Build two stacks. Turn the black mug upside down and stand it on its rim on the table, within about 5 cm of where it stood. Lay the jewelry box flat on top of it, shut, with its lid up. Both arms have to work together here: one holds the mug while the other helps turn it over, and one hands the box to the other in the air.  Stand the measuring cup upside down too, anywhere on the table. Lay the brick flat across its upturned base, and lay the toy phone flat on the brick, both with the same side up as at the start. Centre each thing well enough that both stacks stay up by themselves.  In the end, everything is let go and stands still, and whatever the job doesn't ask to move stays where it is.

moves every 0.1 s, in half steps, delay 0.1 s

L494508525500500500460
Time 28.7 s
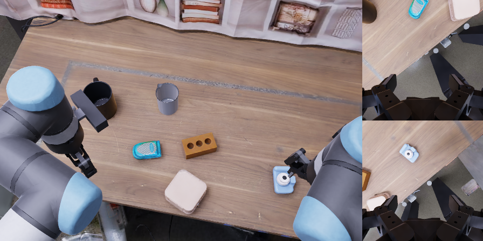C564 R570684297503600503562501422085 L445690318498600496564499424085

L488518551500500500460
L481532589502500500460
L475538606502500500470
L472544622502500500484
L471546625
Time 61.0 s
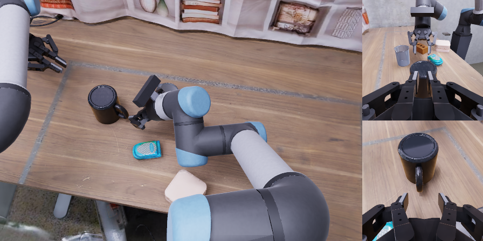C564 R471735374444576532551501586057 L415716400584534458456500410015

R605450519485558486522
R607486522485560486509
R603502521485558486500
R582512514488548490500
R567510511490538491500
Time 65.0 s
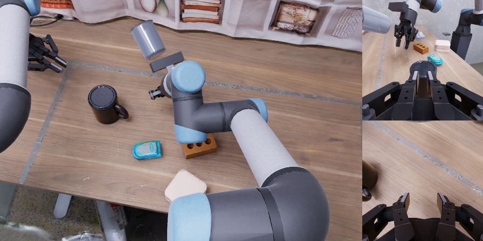C564 R491733391475588541590506542041 L415716400584534458456500410015

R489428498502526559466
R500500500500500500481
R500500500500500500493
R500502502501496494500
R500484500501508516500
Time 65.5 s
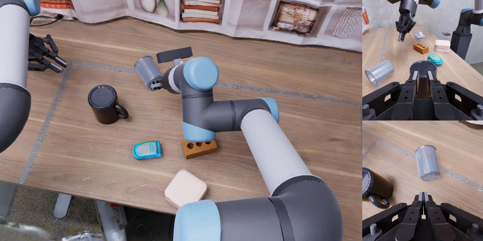C564 R489726391463582543591523535001 L415716400584534458456500410015

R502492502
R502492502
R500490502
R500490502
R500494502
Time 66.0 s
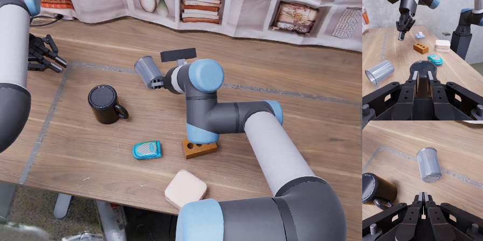C564 R489725391461581544591526533001 L415716400584534458456500410015

R500496500
hold
hold
hold
hold
R495518517510496498540
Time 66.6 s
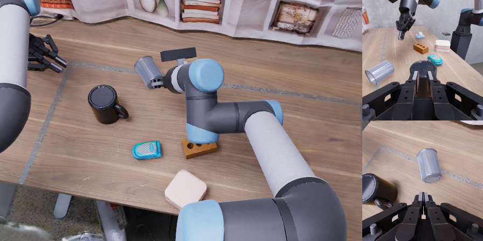C564 R489724391461581544591526533001 L415716400584534458456500410015

R489538532519494495540
R485556543527492491540
R483560543529492489540
R483564543529490489540
R481564544529490489540
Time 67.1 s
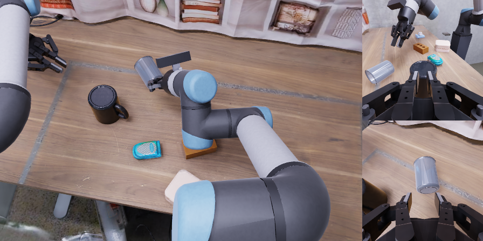C564 R487732399463574556590514541045 L415716400584534458456500410015

R481564544525490492533
R479564544523492492521
R475562545513494496509
R473560545508496497500
R473554543
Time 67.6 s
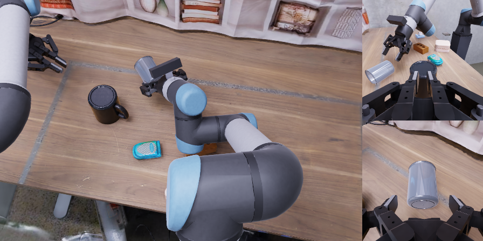C564 R482744410463565566588501548085 L415716400584534458456500410015

R475552541
R477544532
R482540527
R490526512
R495518505
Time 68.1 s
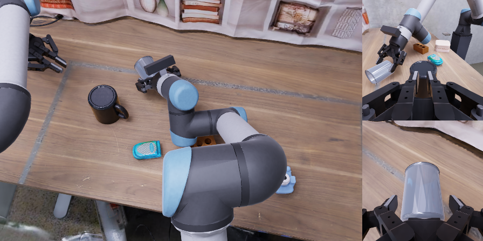C564 R478752418463564567587500549085 L415716400584534458456500410015

R497512496
R497510496
R497510496
R497510496
R498508498
R498506498
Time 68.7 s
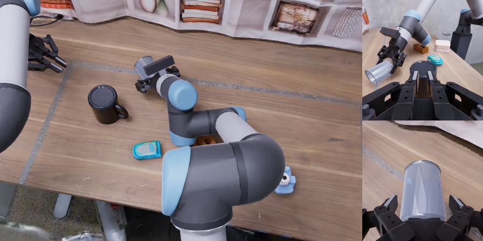C564 R478754418463565566587500549085 L415716400584534458456500410015

hold
hold
hold
hold
R500504500500500500489
R500508500500500500489
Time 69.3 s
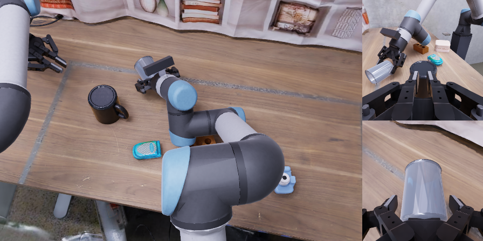C564 R477754418463565566587500549085 L415716400584534458456500410015

R500506500500500500460
R500502500502500500460
R500496502502500500460
R500494502500500500460
R500478500500500500460
